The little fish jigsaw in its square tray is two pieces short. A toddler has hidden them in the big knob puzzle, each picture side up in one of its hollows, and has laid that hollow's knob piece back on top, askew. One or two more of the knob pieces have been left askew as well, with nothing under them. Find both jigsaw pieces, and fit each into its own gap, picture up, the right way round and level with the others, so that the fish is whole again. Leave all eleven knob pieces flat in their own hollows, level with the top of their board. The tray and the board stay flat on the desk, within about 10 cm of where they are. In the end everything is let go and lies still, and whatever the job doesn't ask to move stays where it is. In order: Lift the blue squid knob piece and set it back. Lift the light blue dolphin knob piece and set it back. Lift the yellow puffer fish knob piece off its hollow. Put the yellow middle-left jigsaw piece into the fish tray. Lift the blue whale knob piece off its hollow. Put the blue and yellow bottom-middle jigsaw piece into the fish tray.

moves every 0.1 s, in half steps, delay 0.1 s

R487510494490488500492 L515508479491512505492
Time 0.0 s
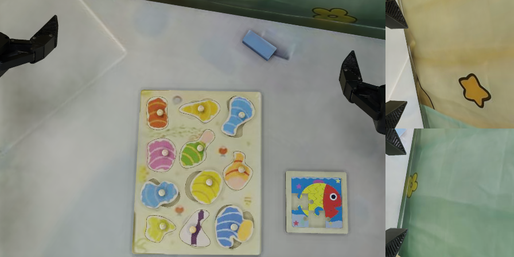C579 R572714327501557582600497501103e564649193 L434716346534557575592499460104e429651217

R472520488482476499492 L530518457479524511492
R470514490481472497484 L534520448478528514484e442488493
R470516490479472495484e565486530 L536520446480526513484e438486493
R481508497487484496484e554488524 L520516460486518512484
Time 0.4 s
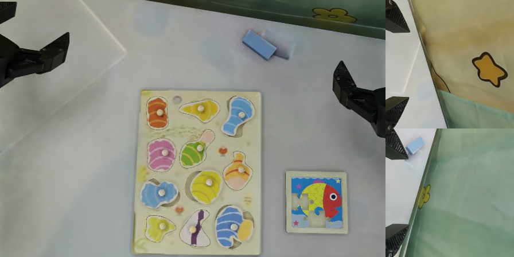C579 R565720323487569571598499519088e572648197 L441720336540570559584498445089e423649217

R484506498489482494484 L526516460486520512484
R470518488483474495484 L534522448482524515484
R483510497489482494484 L527514463489518510484
R483510497489484494484 L524514462490518512484e471490507
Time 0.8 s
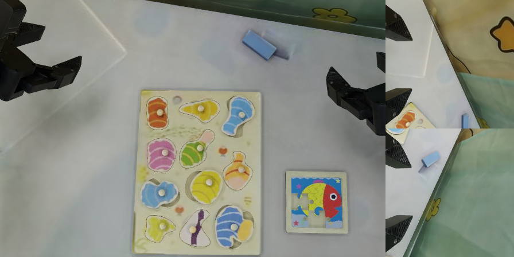C579 R561721322481575563595497532068e580645202 L447723328541578546575499434069e417648217

R472520488483476493484 L530520447484524517484e468488513
R483512495489482494484 L524514462488518512484
R483510497489484492484 L525512466490518512484
R476520488482478491484 L531518455487524518484
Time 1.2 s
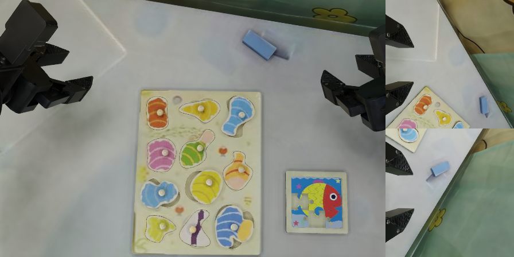C579 R557725319477582551589497545048e583644209 L452727319538586533566499425049e413646219

R479510497489482494484 L529512465492518511484
R486510498491482491484 L529510467492518513484
R478520487484476488484 L531518453489522520484
R483512495490482489486 L531510467492518511484
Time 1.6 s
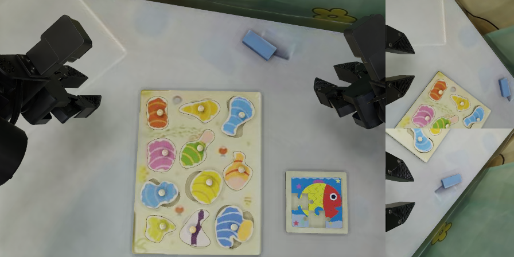C579 R551729317474589538581498558027e585642216 L458731309531593520554500416030e412646222

R482510499490482489491 L527512467492518513489
R478520487486478486500 L527518455491524522494
R481510497493484491500 L531512463492518513500
R477510495491482491500 L527512467494518513500
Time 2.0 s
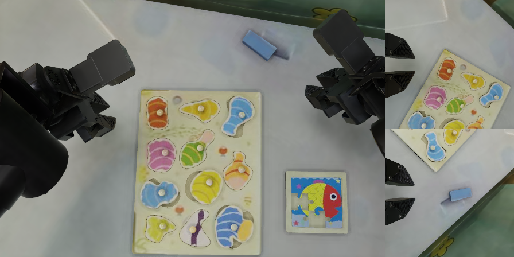C579 R548731315477593530574497567019e585640224 L463734302524596511544499410020e412645226

R476518488486476486500 L530518457493524521500
R477510497492482489500 L529514463494518515500
R477510497494482489500 L531512467496518515500
R476518490489476483500 L532518457495522521500
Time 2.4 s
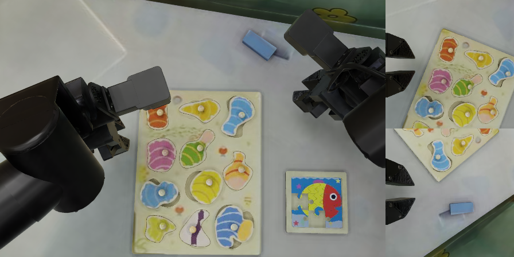C579 R544734313480596520564497577019e582639231 L468737294514599505532500405019e415646231

R477512493492482489500 L535514462494518513500
R480510499494484489500 L530510471498516512500
R485514492492482487500 L524512470499518518500
R477512493494482489500 L532514461496520515500
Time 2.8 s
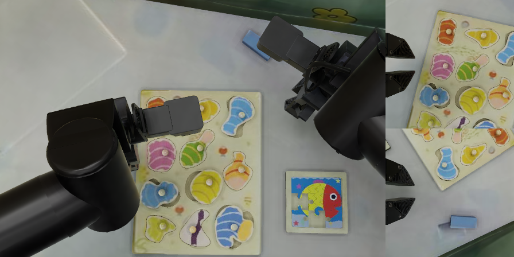C579 R540737311487598511553497585019e579637238 L472740286502600501520500402019e420647235

R490506500497490492500 L520506483499510508500
R490506498497492492500 L514504488499508508500e526506498
R492506499497490492500 L514506486499508508500e530508495
R487506496497490494500 L519510477499508506500
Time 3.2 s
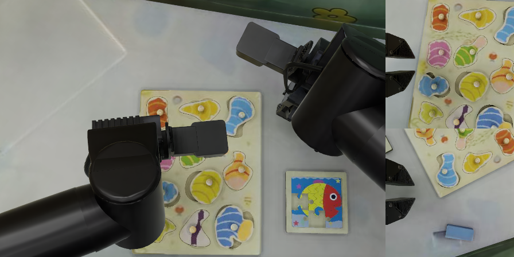C579 R536739310492599507544497590019e575636242 L477741281493600500510500401019e426648237

R494504499499492494500 L513508480499508506500
R491504497499494494500 L512504486499506506500
R492504499499494494500 L511502490499506506500
R492504499497494496500 L511504490499506506500
